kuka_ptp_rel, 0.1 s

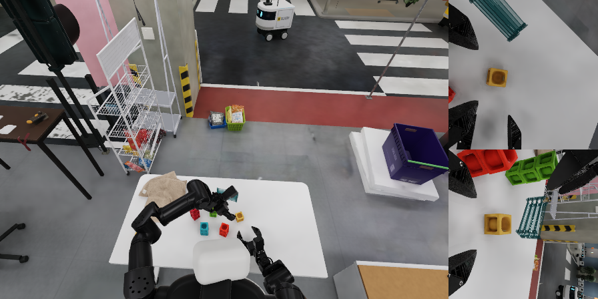R joints 15 -31 24 -112 -21 11 -7, 447 -120 49, 86 36 -37, 39 -92 1, 76. L joints -67 24 -63 -93 71 74 6, 503 -34 146, 25 -44 -86, -86 -51 1, 75. Camera -74 -26 1335, 66 4 -75, 8 -100 1

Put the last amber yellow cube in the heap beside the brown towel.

R: GRIP(76.7)
L: PTP_REL {A1 0.34, A2 -1.34, A3 -3.10, A4 3.28, A5 -3.74, A6 -3.75, A7 -3.57}
L: GRIP(75.4)
